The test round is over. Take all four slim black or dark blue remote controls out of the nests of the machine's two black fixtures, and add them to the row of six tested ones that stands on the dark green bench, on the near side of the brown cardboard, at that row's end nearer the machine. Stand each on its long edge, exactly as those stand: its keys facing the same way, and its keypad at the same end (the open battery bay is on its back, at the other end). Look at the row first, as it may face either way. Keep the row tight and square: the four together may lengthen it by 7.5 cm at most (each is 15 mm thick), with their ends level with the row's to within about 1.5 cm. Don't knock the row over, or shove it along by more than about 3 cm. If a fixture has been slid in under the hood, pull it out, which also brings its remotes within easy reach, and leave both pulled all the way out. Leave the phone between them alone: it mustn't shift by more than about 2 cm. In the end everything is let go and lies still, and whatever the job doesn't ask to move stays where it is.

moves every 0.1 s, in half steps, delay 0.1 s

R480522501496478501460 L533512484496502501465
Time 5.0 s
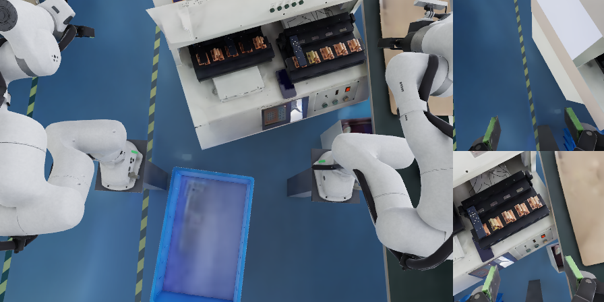C578 R640715391501587550600502494088e622675241 L374720402501589546600501496088e386675251

R459542501490458502460 L567524470494504499465
R439562503485440507460 L604534454492506500468
R436564506485434505468 L611538448492506500478
R433568505483430506479 L619542444490506500488
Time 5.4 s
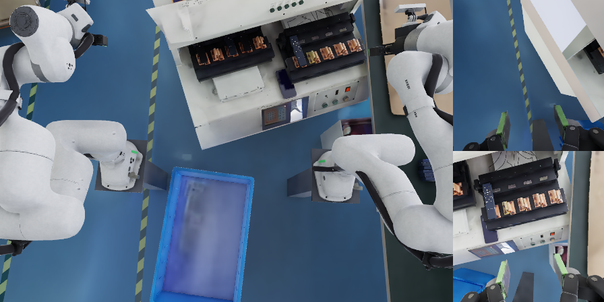C578 R629727391482591538594505534053e633671247 L392726394502591541600501492054e383680248

R431568505482428504489 L619542444490508500500
R431570505483428506500 L621544446490506500500
R432568507483428506500 L622544450492504502500
R433570505483428506500 L621548456
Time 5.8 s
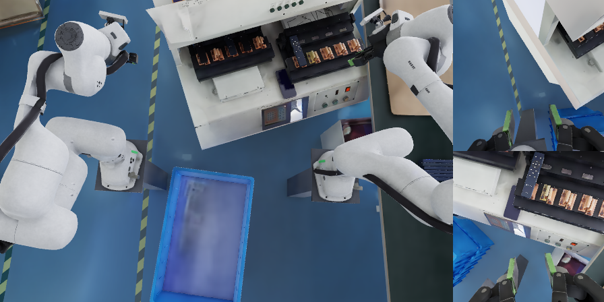C578 R614742391465593512563514576042e647662266 L417735382504594534599501487052e377682247

R433568505482428504500 L623550464
R436568506482430504500 L623556474506496501488
R438566508482432504500 L625560480511492502488
R446556508485442505500 L623564491519486502491
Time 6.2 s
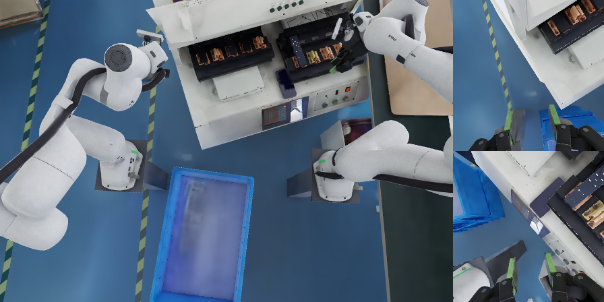C578 R601757391465592481516526595042e647653292 L442747376502593537599502489040e378677251

R452548507489450505500 L623566499523484501500
R474522504495472503500 L618570514531480503500
R493504504498494500500 L618572523535474502500e650520501
R504492501 L617574529540470505500e671564484
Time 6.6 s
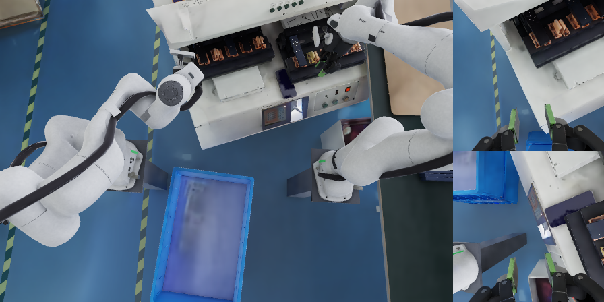C578 R594764392470590469494531595042e638649308 L466760377495583555600504504040e396677254

R503496497 L618576531542470505500
L614580544544470504500
L605582554544472504500
L574568582534480505500
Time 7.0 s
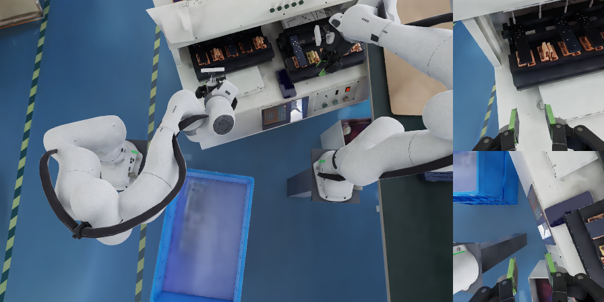C578 R595763391469590469494531595042e639649307 L486774384481565573597502523040e424694252

L552560601528486504500
L520548623517492502500
L509544629511498504500
L500534609507500503500
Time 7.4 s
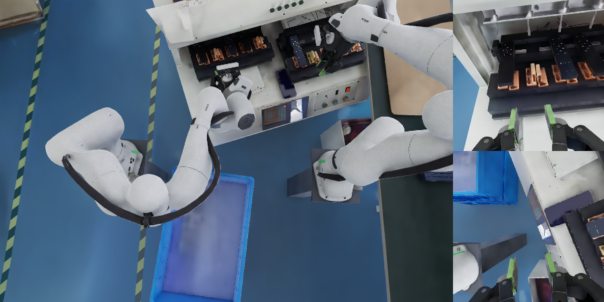C578 R595763392469590469494531595042e639649307 L494786406472551582595500532040e446717261

L500528590507502503500
L503516542
L502506510
L504498491
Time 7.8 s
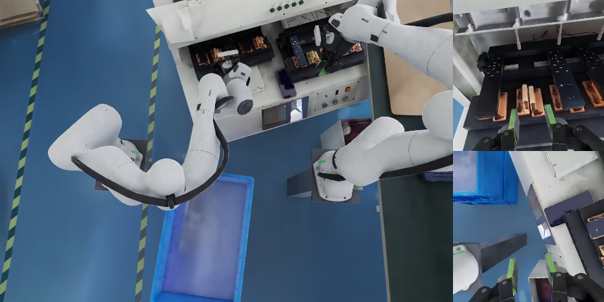C578 R595763392469590469494531595042e639649307 L494791422472547584595500532040e455724272

L501498494
hold
hold
hold
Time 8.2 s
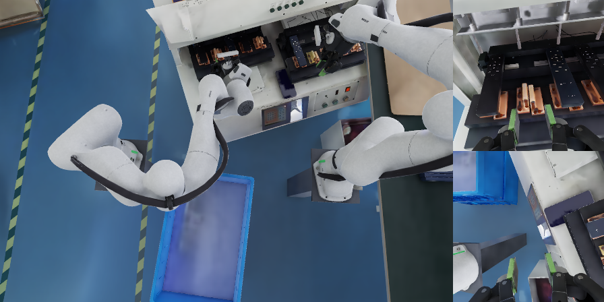C578 R595763392469590469494531595042e639649307 L494791421472547584595500532040e454724272

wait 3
L494508512
L489516525
L483524541
L482524547
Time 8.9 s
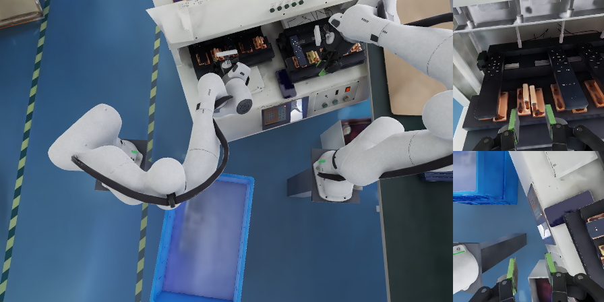C578 R595763392470590469494531595042e639649307 L492794425472548583595500532040e456725275

L486522540
L489520533
L496510517500500502460
L499502506500500502460e505492511
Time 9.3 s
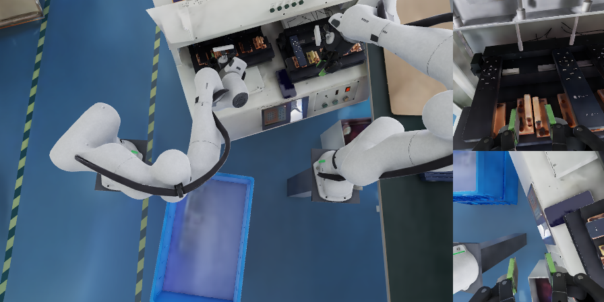C578 R595763392470590469494531595042e639649307 L489797432472548583595500532038e459726280

L502498500502500500464e501488504
L500498500502500500474
L498500502500500500480
L498500500500500500480
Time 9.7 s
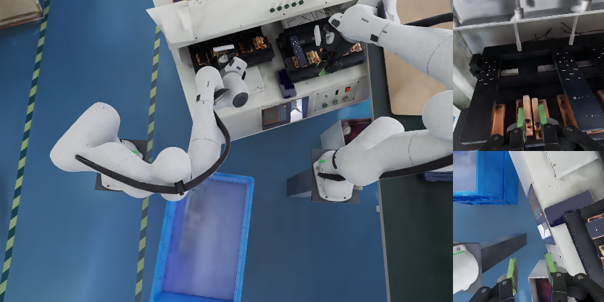C578 R595763392470590469494531595042e639649307 L489797432472547583595500532021e459725280

L501500496500500500480
L504500489
L507500476
L510500463
L517500447
L519500440
L519500438
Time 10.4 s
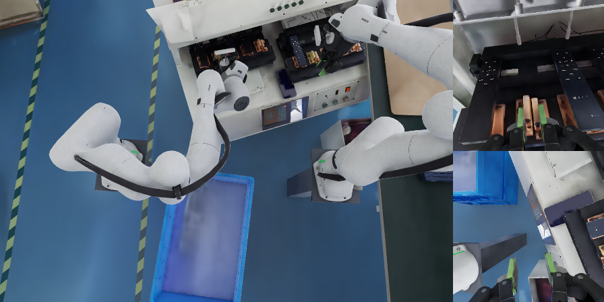C578 R595763392470590469494531595042e639649307 L491797427472547584595500532021e457725277

L519500440
L521500440
L521500438
L522500435e478482466
